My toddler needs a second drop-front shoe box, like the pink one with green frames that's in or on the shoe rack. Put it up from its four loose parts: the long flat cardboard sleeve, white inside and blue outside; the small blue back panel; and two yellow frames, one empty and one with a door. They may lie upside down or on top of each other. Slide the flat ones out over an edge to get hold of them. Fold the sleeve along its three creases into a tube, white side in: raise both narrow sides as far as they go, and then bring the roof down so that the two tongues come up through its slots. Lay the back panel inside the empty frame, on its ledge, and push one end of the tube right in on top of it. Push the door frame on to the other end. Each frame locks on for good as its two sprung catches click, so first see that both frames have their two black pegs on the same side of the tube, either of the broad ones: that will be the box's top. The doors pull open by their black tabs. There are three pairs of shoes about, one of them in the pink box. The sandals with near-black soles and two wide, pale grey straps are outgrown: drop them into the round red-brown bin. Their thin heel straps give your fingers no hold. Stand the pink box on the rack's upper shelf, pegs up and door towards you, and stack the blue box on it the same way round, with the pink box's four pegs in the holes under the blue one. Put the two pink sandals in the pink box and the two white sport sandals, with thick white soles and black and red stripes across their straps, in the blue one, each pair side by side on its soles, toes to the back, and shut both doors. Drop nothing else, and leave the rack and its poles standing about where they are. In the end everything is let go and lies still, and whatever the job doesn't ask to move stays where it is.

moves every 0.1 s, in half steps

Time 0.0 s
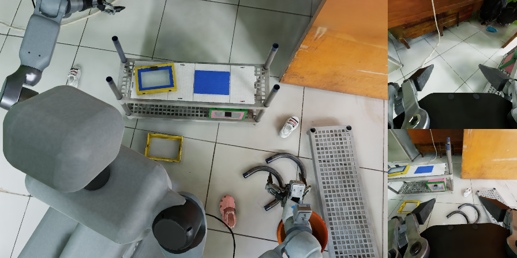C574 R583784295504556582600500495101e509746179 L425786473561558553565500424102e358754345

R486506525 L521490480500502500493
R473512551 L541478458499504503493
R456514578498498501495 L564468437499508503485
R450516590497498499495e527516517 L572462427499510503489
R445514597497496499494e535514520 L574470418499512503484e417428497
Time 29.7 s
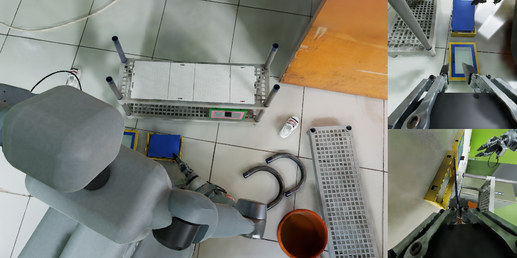C574 R480867327440520577472404503004e550766251 L403856353567574495493499400029e328714338

R500522496
R501522497499500503497
R498518496
R498518496
R494512497
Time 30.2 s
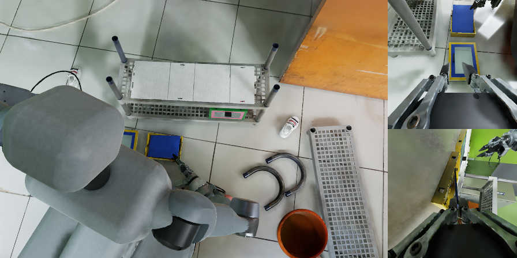C574 R479871327440519577473404503004e545769252 L403856353567574495493499400029e328714338

R489506497501500502497
R492504498
R495506496
R500504496
hold
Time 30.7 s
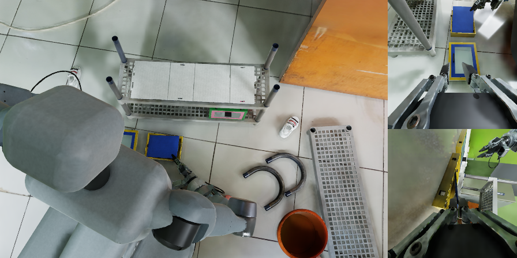C574 R478871327439518577474404502004e543770252 L403856353567574495493499400029e328714338

hold
hold
hold
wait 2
R500502500487500493516
R502504499475500484516
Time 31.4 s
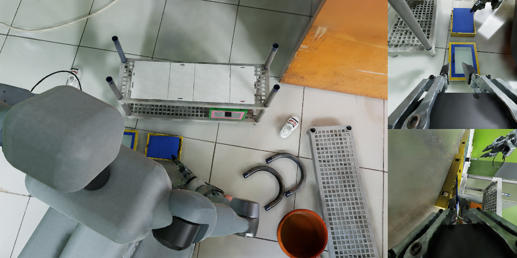C574 R479873326441526576469405509010e547768251 L403856353567574495493499400029e328714338

R514492497477498483514
R524486498478498484506
R532484496480498484500
R524478498482498487500
R514480497486500491500
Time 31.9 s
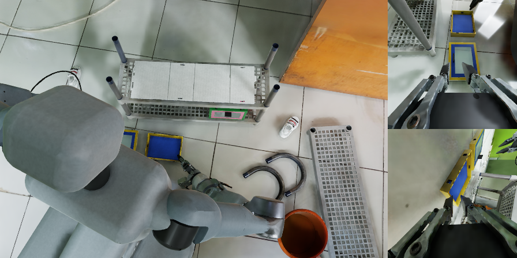C574 R487872325446549569456414527020e562754251 L403856353567574495493499400029e328714338

R512468496482500487500
R515454494476498481500
R505454504488498490500
R488474507e509488491
R493498495e499502489
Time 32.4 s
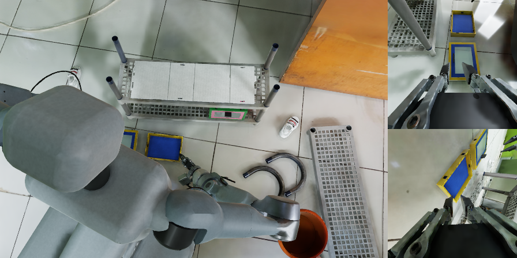C574 R489866325451561562449422536020e569745250 L403856353567574495493499400029e328714338

hold
hold
hold
hold
R508494502496510509500 L527486499508502502500
R517488507492520518500 L554472499516504505500
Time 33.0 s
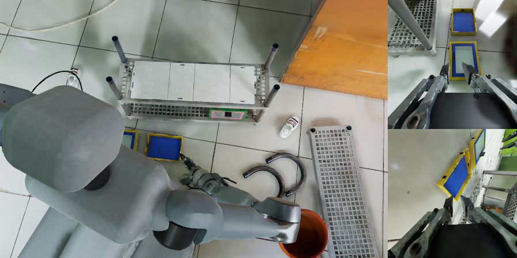C574 R490865325451560563454421540020e569745248 L404855353565576497492503400029e328713338

R526482511490528524505 L588454496522506502510
R530478514488534529505 L603446497524508503510
R530478514487536532500 L609440496526508502512
R530478514488534533500 L610438498526508502507
R530478514490532532500 L608440499526508502510
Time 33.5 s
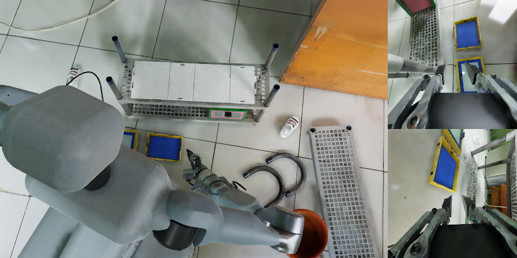C574 R497859328456554571492418557024e570743242 L426844352560579511485524404044e328712338

R534478513490534532500 L610440502526508502508
R533480512490534532500e496498466 L608440503529508503511
R532478513491532534500e496498466 L608438508529508503507
R532478513492530536500 L607438509529508503510
R534478513492530536500 L604438517530508502507
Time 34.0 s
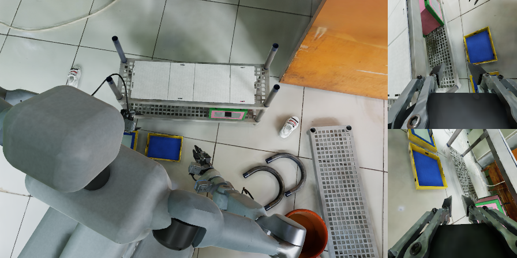C574 R505854331461548579534428561024e569742235 L450832354556578527477546415058e332724339

R536480512492530536500 L602440518531508504511
R534480513492530536500 L601442519531510504508
R534480513492530536500 L592452524530510505512e522658363
R519490506495516521500 L560470515517504502509e507650322
R517488507496516522500 L544480531523494508506e531662300
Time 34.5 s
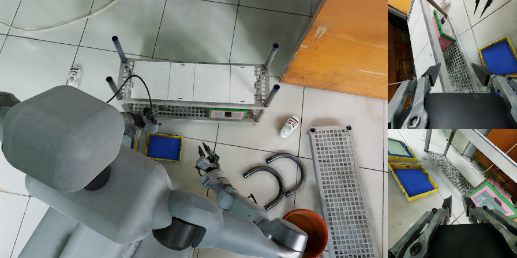C574 R512849334467542584566447553024e569741232 L474820357559571538467564431074e342748331

R526484511496524534500 L554492550529492512511e573644348
R533480512496526539500 L578498553533494512510e603622409
R534482509496524539500e493502479 L586518551530498509516e606590461
R535480511496524539500e492502477 L584532548526500506511
R536482512496526539500 L568538555522500507513
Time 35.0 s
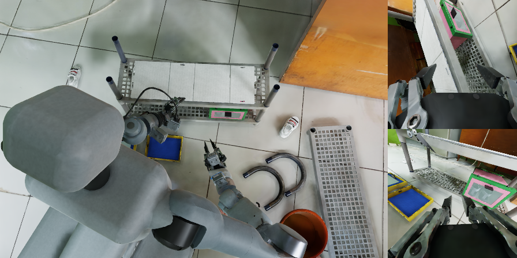C574 R519844337473535590590477536024e568742228 L493823369553563557463577449093e363772312

R534480513497524540500 L558534558518502504508e572536486
R531480511498522542500 L531522563511500503505e548526475
R533480512498522542500 L506518558
R533482512499522541500e486508474 L497512545
R533480512499520541500e480512467 L502508533e517510473
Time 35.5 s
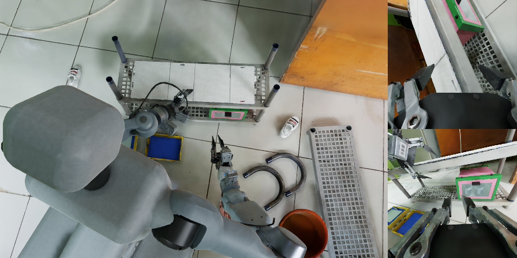C574 R527838341479527594597516517024e567742226 L499828380552561560461580454099e372777311

R534482509500522543500 L503504519e519514458
R534478513500520543500 L495508512
R530480514500518543500 L496506509
R532480513503518544500e473518467 L498500505e509506475
R531482511503516544500e465524460 L502496504e512506467
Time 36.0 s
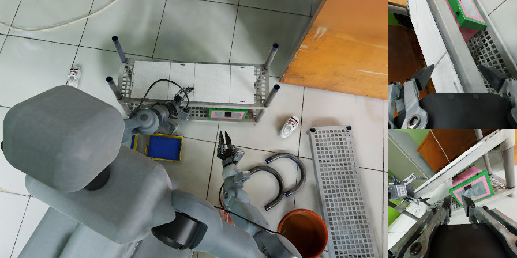C574 R535832344486519597584554502024e563745220 L499829382552560560461580454099e376779304

R534482509503518544500
R539478513505518543500 L497498504
R532480513504516546500
R529482512504514546500e474520480
R532480513506514545500e472520481 Le506504481
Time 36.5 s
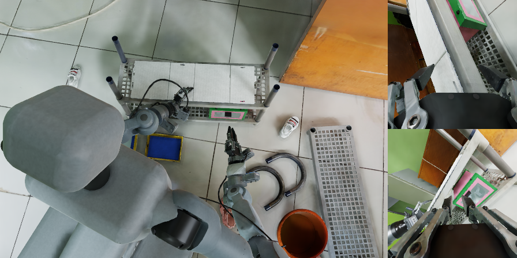C574 R543826347494511599555583494024e558749216 L499829383552560561461580454099e376780302

R535480511507514546500 Le508504480
R533480512508512545500
R533480512508512545500
R532480513508512545500
R528482510507508539500
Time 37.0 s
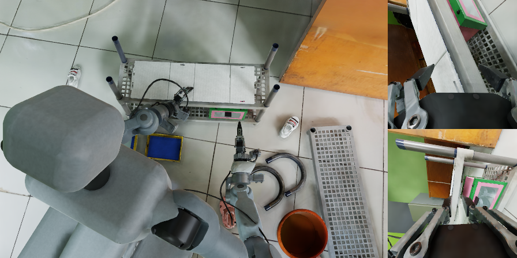C574 R551820351501503600516599497024e554752214 L499829383552560561461580454099e377780300

R521486509508506532500
R517492507505506522500e484514495
R512496505502504517500e486512494
R507498501500502509500
hold
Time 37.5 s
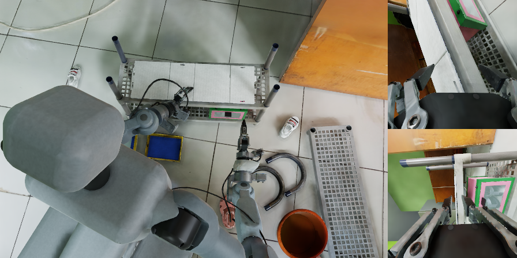C574 R554818352504500600500600500024e552754214 L499829383552560561461580454099e377780300

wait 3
L500504500
L500510500
L500512500
L500512500
L500510500
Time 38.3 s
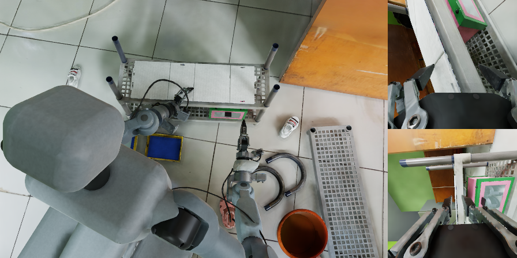C574 R554818352504500600500600500024e552754214 L499830383552560561461580454099e378780299

L497510499
L497510499
L497510499
L497510499
L496510497
L495510487
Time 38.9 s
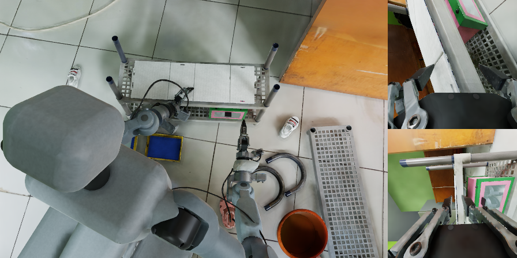C574 R554818352504500600500600500024e552754214 L499830383552560561462580454100e378780299

L496510475
L496510468
L499510464
L499508464
L498510462
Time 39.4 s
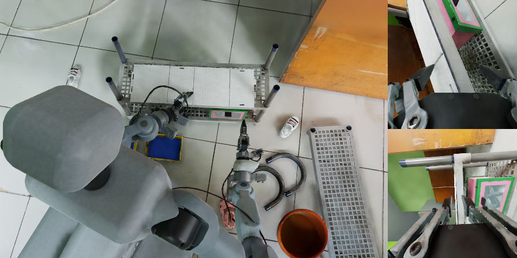C574 R554818352504500600500600500024e552754214 L499830377552559561462580454100e376780296

L498510474
L498510476e500500475
L498510476e501500472
L498510474
L497512477
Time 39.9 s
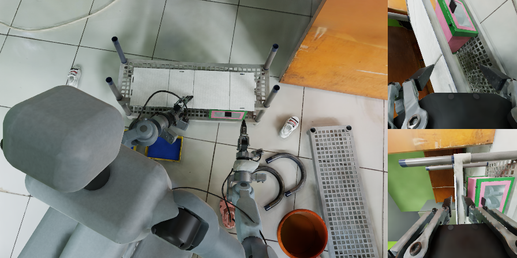C574 R554818352504500600500600500024e552754214 L499830373552559561462580455100e376780291

L497510477
L498510476
L498510479
L498510483
L498510488
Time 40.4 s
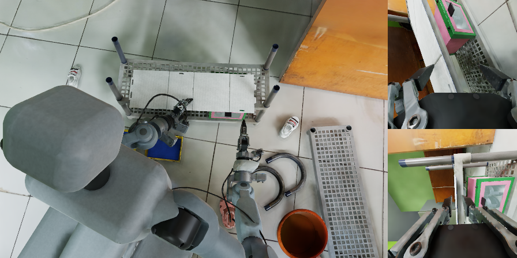C574 R554818352504500600500600500024e552754214 L498830370552559561462580454100e375779290

L500510491
L498512492
L498512492
L498512492
L500500500500500500500
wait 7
R501500511 L499490494502502499500
R502500524 L496478488504504495500
R502498538 L491468480510510488482
R501498540 L487462475514514484482
